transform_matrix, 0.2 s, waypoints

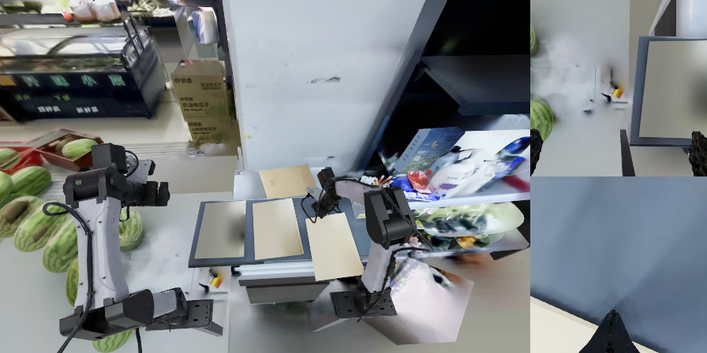R 353 -231 19, 8 10 -99, 54 -84 -4, 0. L 270 355 326, 48 0 -88, -1 -100 -1, 94. Camera -115 36 885, 62 -4 -78, -5 -100 0
right matrix: 0.836 0.543 0.079 0.353 0.535 -0.839 0.100 -0.231 0.120 -0.042 -0.992 0.019; gripper: 0.000
left matrix: 0.879 -0.010 0.476 0.270 -0.012 -1.000 0.001 0.355 0.476 -0.006 -0.879 0.326; gripper: 0.094

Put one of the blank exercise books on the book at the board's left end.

right matrix: 0.836 0.543 0.078 0.354 0.535 -0.839 0.100 -0.230 0.120 -0.042 -0.992 0.028
left matrix: 0.878 -0.014 0.478 0.270 -0.003 -1.000 -0.023 0.344 0.478 0.019 -0.878 0.321
